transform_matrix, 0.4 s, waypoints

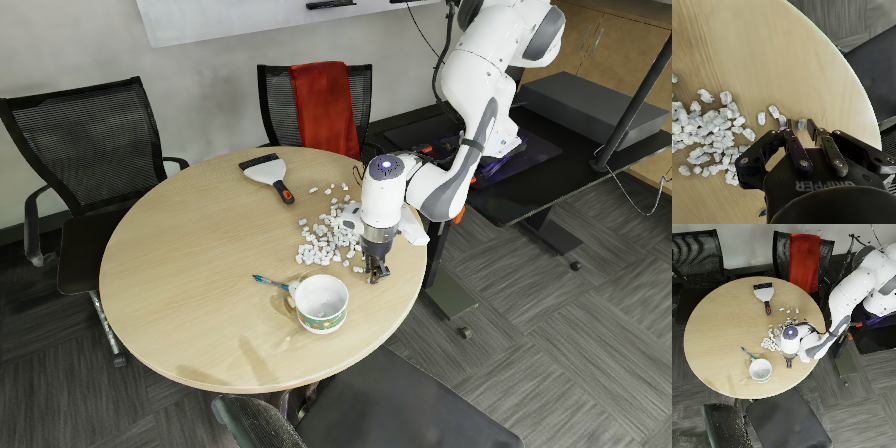R 628 249 20, -1 -2 -100, 25 97 -2, 31. Camera 1023 710 776, -38 -61 -69, -86 52 1
matrix: -0.969 0.246 -0.015 0.628 0.246 0.969 -0.021 0.249 0.009 -0.024 -1.000 0.020; gripper: 0.031

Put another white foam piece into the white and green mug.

matrix: -0.963 0.271 0.002 0.632 0.271 0.963 0.002 0.256 -0.002 0.003 -1.000 0.014
